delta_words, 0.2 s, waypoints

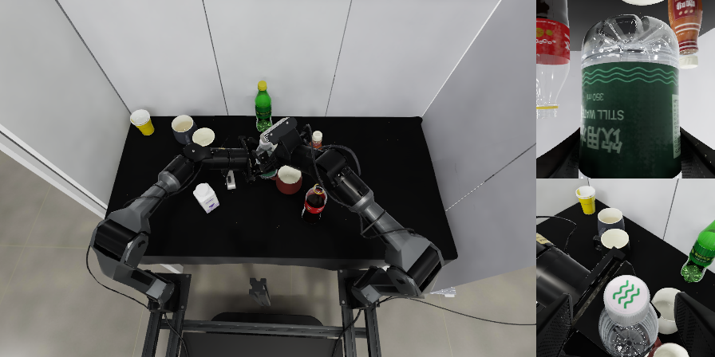R -14 630 430, -58 54 61, 73 0 69, 71. L -13 722 443, 90 38 22, -22 -4 97, 58. Camera 977, -2 88 47, 100 2 0

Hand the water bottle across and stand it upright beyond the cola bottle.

R left 7 down 4 away 9 tipaway 1 tipleft 1 close 1 L down 1 tipaway 0 close 40
